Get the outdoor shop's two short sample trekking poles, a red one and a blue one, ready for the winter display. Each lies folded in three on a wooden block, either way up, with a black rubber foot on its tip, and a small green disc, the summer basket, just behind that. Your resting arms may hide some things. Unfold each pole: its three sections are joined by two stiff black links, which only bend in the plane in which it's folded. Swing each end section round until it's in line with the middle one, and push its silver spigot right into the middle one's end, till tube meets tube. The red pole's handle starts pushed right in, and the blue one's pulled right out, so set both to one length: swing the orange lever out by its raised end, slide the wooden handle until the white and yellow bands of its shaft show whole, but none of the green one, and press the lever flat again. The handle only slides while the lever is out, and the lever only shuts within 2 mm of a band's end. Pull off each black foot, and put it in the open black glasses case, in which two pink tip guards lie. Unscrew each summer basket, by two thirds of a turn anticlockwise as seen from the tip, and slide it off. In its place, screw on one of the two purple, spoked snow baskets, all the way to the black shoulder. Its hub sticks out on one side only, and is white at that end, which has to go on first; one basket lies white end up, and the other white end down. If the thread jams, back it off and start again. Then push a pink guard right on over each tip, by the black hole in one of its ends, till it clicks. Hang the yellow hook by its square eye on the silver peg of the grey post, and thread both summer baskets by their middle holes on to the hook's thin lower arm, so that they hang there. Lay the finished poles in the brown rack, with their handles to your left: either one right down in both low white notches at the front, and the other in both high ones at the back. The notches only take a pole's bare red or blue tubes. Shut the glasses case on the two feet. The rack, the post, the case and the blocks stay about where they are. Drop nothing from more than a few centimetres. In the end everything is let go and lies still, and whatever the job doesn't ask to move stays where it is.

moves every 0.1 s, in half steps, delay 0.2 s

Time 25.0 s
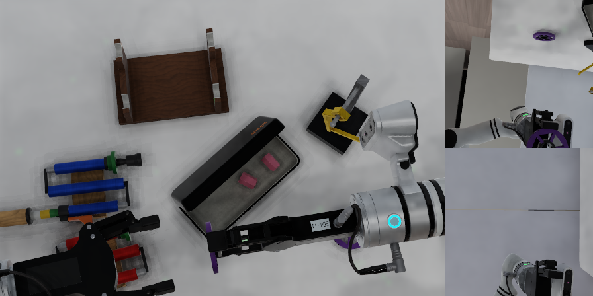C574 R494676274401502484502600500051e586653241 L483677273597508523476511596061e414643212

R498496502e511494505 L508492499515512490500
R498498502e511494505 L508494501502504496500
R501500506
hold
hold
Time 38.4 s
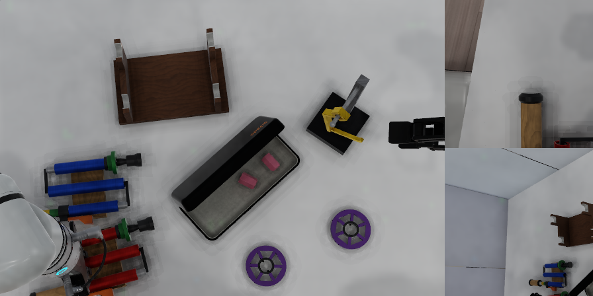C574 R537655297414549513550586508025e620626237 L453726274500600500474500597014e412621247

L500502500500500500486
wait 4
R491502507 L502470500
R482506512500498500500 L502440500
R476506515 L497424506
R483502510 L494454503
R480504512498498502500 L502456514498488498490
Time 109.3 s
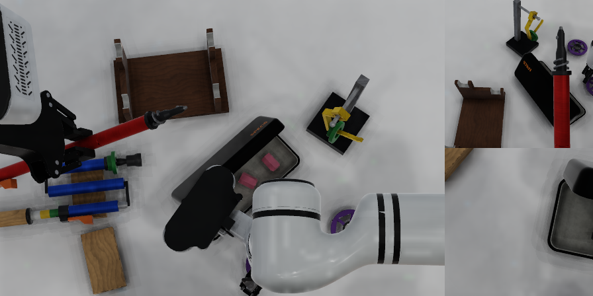C574 R512729274500600500558500581051e563637273 L461681302549587508517500401014e407618244

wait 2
R500454500
R500410500
R499392510501500504490
R502394516499500508490
R498402532497500520490e553452531
R494412544496500530490e576456522
R495424552496502534490
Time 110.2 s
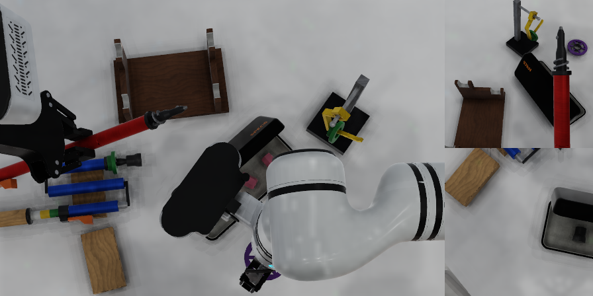C574 R510706275494600498558505581051e567630279 L461681302549587508517500401014e407618244

R496434550494502535490
R494436548494502535490
R494436548494504535490
R494438548491504537490
R494438548491504537490
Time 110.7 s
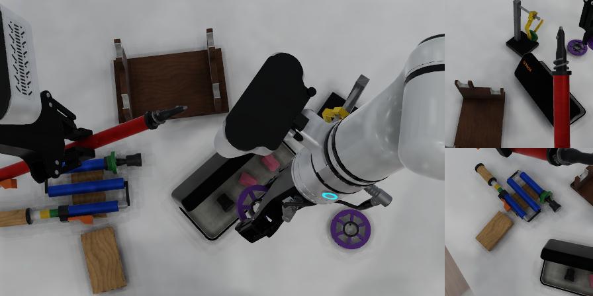C574 R506685288460592493551528581051e586623279 L461681302549587508517500401014e407618244

R494438546492504535490
R492436545492504535490
R490436545491504537490
R490436545491502537490
R486438545491502537490
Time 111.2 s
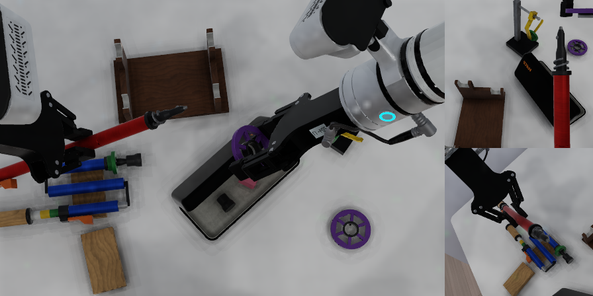C574 R504668300432573488539548579051e594624275 L461681302549587508517500401014e407618244

R479440540491500537490
R469472520495500524490
R466500502497500510490
R469512494
R474512499
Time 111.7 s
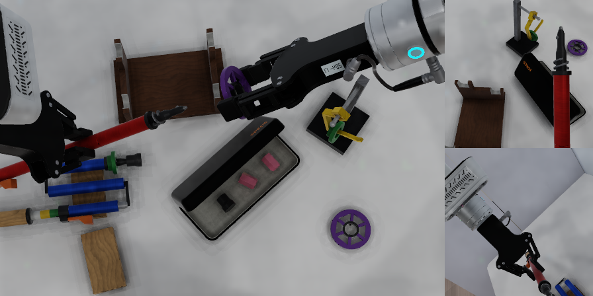C574 R499658308417554486527560576051e592625275 L461681302549587508517500401014e407618244

R480510499
R484508500
R488508500500500502490
R488508500
R488508500
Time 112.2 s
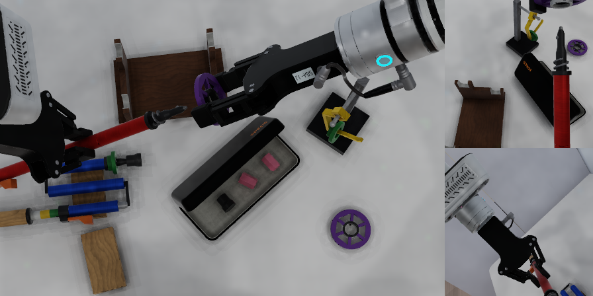C574 R493660307417553486526560576051e589627275 L461681302549587508517500401014e407618244

R488508500
R492506499
R496504499
hold
hold
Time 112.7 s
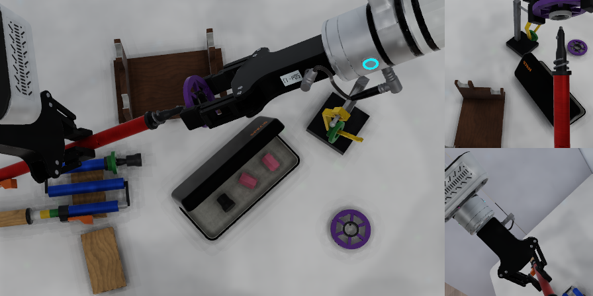C574 R491661307416553486525560576051e587629275 L461681302549587508517500401014e407618244

hold
R486510498
R474516495
R469520492
R472518495
R478512497
R484510498
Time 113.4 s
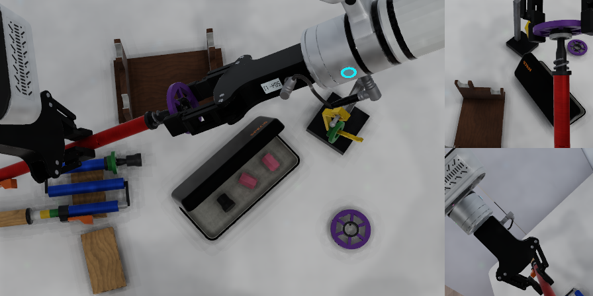C574 R486664306416553486525560576051e585630275 L461681302549587508517500401014e407618244

R486508498
R490506499
R492506499
R490508499
R492506499
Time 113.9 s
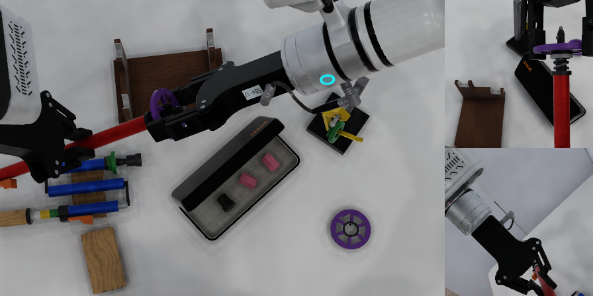C574 R483666306416553486525560576051e582631275 L461681302549587508517500401014e407618244

R494504499461526493490
R496502499421550486490 L504496501
R496502498411556485490 L504496501
R496500498411556485490 L506496501
R496500499411556485490 L506496501
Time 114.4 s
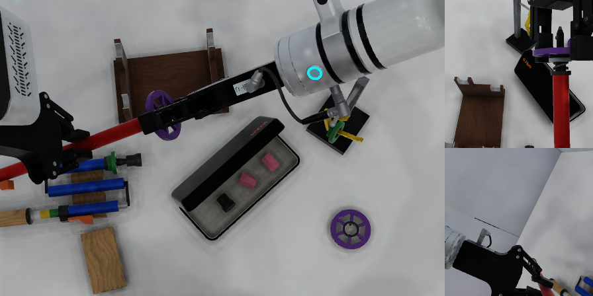C574 R482667306417553486545580539051e582631275 L461682302548587508517500401014e407618244

R496500499411556487490 L506496501
R496500499411558487490 L504496501
R498502498409558484490 L504496501
R498502498411556485490 L506498501
R498502498411556485490e494508497 L504498501
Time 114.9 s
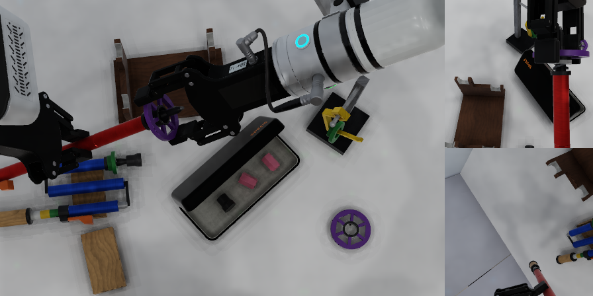C574 R481667305416553486548558435051e582631276 L461682302548587508517500401014e407618244

R498502500411556485490e493508495 L504498501
R496504498411556485490
R497504496409558486490
R496502498409558486490
R498502498411556485490 L504498501
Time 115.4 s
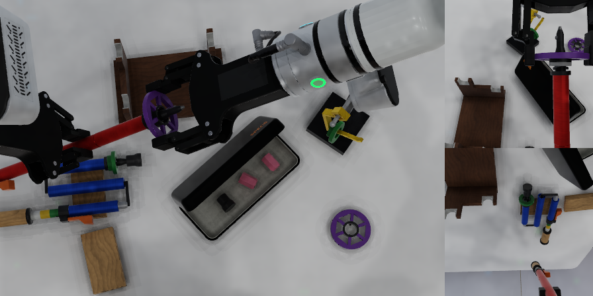C574 R481667306417553486508487401051e582631276 L461682302549587508517500401014e407618244

R498502498411556485490 L504498501
R498502498451530492490 L504498501
R498502498488506498490 L504498501
L504498501
L504498501
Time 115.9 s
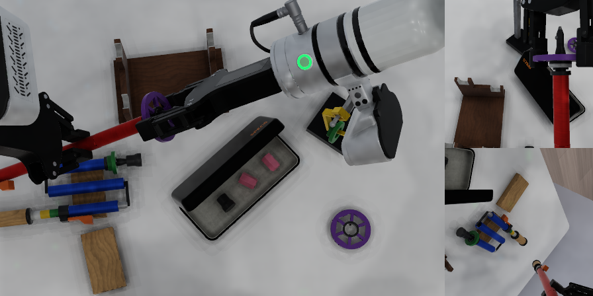C574 R480668306416553486468432434051e582631276 L461682302548587508517500401014e407618244

L504498501
L504498501
L504498501
L504498501
L504498501
L504498501
L504498501
L504498501
L504498501
R498502498465522494490 L504498501
R498502498429544489490 L504498501
R498500498421550486490 L504498501
R498500498419552486490 L504498501
R500500500421550486490
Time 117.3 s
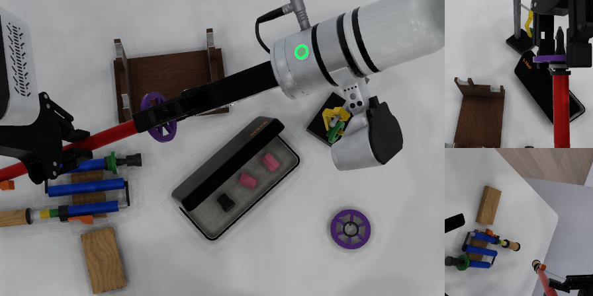C574 R480668305416553486450416479051e583630276 L461682302548587508517500401014e407618244

R500500500419550488490
R498500500419552488490
R500502500419552486490
R500502500421550486490
R500500500419550486490e498502500
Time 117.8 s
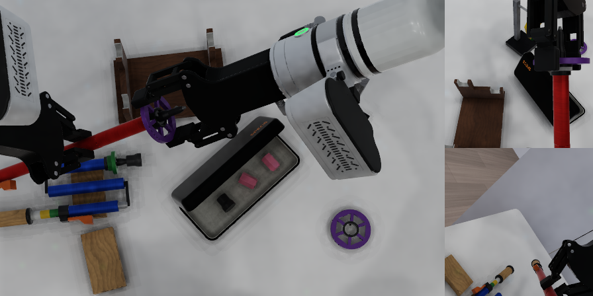C574 R480668305416553486452441564051e584629276 L461681302549587508517500401014e407618244

R500500500419552486490e496504499
R498502500419552486490
R498502498457528492514
R500502500490506499511
R500500500500500500509
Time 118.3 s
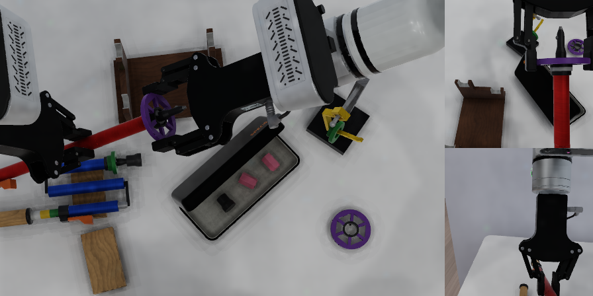C574 R480668305417553486484501599053e584628277 L461681302549587508517500401015e407618244

L486508500
L488506498
L492504499
L494502499
R526484505 L496502499
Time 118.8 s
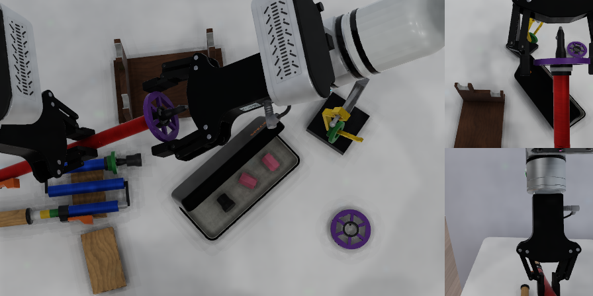C574 R480668305417553486484501599061e585628277 L462681302550586508516500401014e407618244

R549468508
R565462514
R547476508
R542510503497514492500 L498500504508514501490
R547538496494526485500 L499500508514526502490
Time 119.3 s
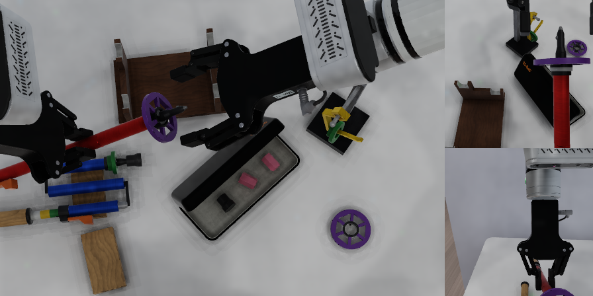C574 R489662307416553486484501599061e590625276 L462681302549587508516500401014e407618244

R560552502494532481500 L501498510516530502490
R562550504494532481500 L503498508518530502490
R560550502494530481464 L503500508518530502490
R559550499494530481464 L501500510516530502490
R559548499497532479475 L503500510516530502490
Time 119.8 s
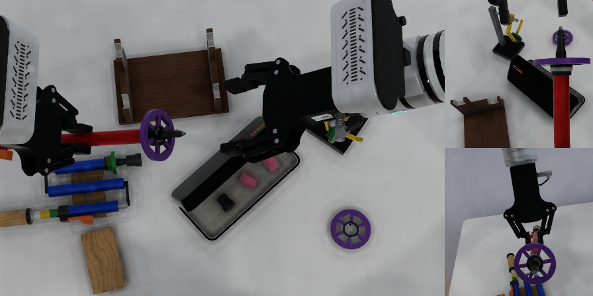C574 R500670306423563501507507599056e602625268 L461681304549587508492514401014e408617246

R558548501497530479493 L505498509516530500490
R558548501496530481500 L505500509516530500490
R559548499494530481500 L503500508518530502490
R553550497495530479500 L505498509518530502490
R547552498495530479500e494524487 L505498511518530502490
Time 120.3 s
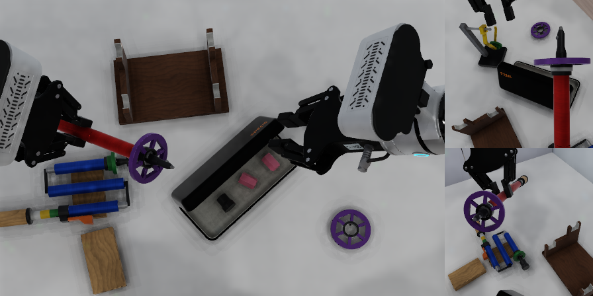C574 R514682305437576517536510593025e609625262 L460681306549587508465528411014e409616247

R529556496494528481500e477538493 L505500511516530502490
R515562494494530481500 L505500511516530502490
R495560493496526483500 L505500509516528500490
R482550496496520485500 L503498506514524500490
R484544498495516489500 L503498506510518501490
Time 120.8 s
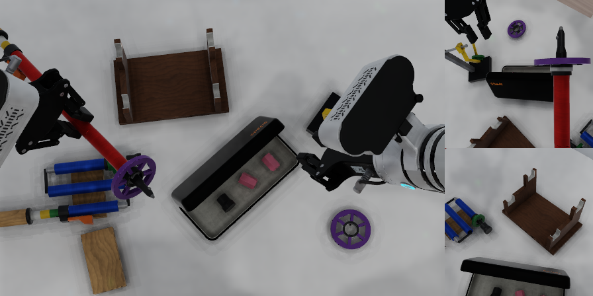C574 R522698304459587528564505577025e604632260 L460681308549587508439540432014e410615249

R486534498497514492500 L505498505506508501490
R490528499499512492500 L506500501
R488522498499508494500
R492520499499506496500
R496516499499506496500 L504500501
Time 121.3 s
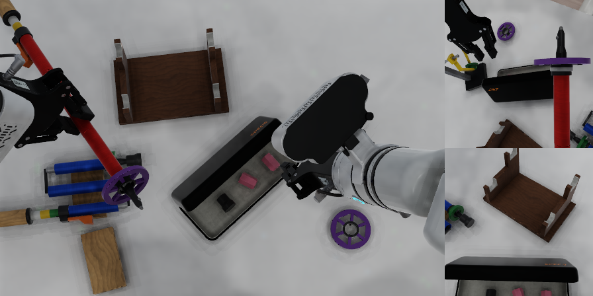C574 R519706304469590530573502569025e594638262 L460681309549587508434543438014e411615250

R498514500499506496500 L504500501
R496512499499504496500
R496512498499504496500
R496512499499506496500e481514494
R498510500e487512492
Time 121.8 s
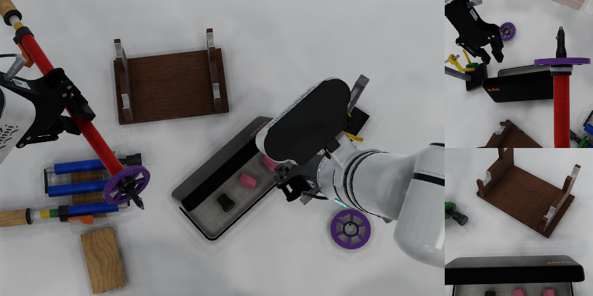C574 R518710304474592530576501565025e589641263 L460681309549587509434543439014e411615250

R498504500
hold
R504502501
R504502501
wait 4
R493526507
R488546515
R484548512
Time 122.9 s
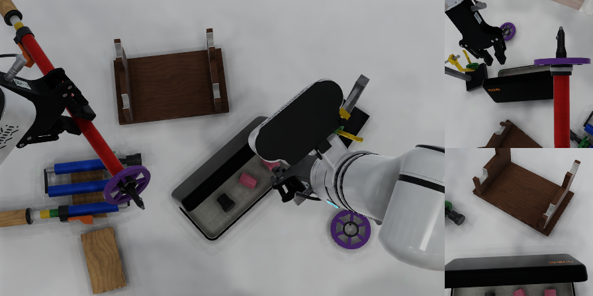C574 R518712304476592530577500563025e587642262 L460681309549587509434543439014e411615250

R487526506
R489520505
R489522507
R489524507
R487518506
